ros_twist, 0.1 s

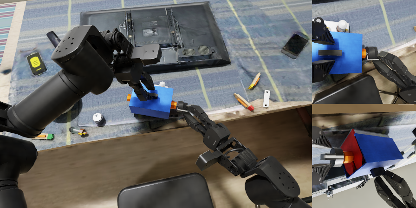R 393 -137 61, 85 40 -33, 44 -22 87, 32. L 463 5 134, -12 -36 -93, -94 35 -1, 33. Camera 184 30 691, 38 -7 -92, -17 -98 0

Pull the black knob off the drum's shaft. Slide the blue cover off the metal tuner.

right_twist: {linear: {x: 0.049, y: -0.018, z: -0.029}, angular: {x: 0.00, y: 0.00, z: 0.00}}
right_gripper: {position: 0.028}
left_twist: {linear: {x: 0.004, y: 0.005, z: -0.033}, angular: {x: 0.03, y: -0.02, z: 0.00}}
left_gripper: {position: 0.028}
